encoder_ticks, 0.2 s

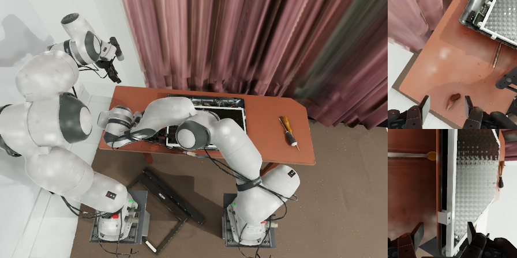R joints 39 68 39 -65 -51 64 78, 341 102 64, 0 -84 -55, 4 -55 84, 67. L joints -19 -1 27 -121 -12 123 77, 554 340 296, 9 -18 -98, -90 -44 0, 55. Camera -180 -41 1171, 47 0 -88, 3 -100 2
2496,2824,2491,1310,1467,2773,2934,67,1831,2033,2354,666,1906,3450,2928,55

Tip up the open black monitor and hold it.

2461,2788,2502,1231,1467,2812,2970,67,1831,2033,2354,666,1906,3450,2928,55
